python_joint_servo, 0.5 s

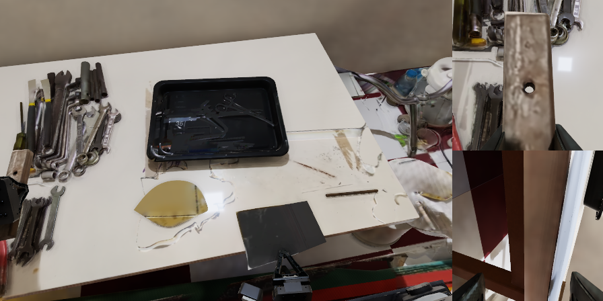R joints 96 120 44 -45 62 31, 127 -116 -9, 91 -15 -39, 40 2 92, 55. L joints 10 63 51 -39 6 7, 303 353 170, 63 0 -78, 0 -100 0, 30. Camera 48 28 614, 52 -10 -85, -18 -98 1
right.servo_j([1.681, 2.097, 0.761, -0.794, 1.088, 0.533])
right.gripper.move(0.055)
left.servo_j([0.169, 1.107, 0.893, -0.687, 0.109, 0.130])
left.gripper.move(0.030)

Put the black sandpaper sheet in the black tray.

right.servo_j([1.661, 2.069, 0.783, -0.784, 1.168, 0.520])
right.gripper.move(0.054)
left.gripper.move(0.000)
